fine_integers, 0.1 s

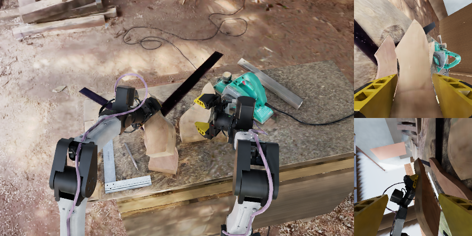R 418 -216 191, 70 69 -19, -25 0 -97, 94. L 504 -60 128, 52 -59 -62, 5 -70 71, 66. Camera -249 -9 1003, 62 -12 -77, -20 -98 0
41799,-21610,19056,-15762,8254,-4418,9386,50424,-6040,12833,22925,3254,6261,6551

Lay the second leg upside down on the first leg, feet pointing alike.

41582,-21683,18835,-15763,8366,-4390,9420,50132,-4979,10833,25676,2498,6812,2494
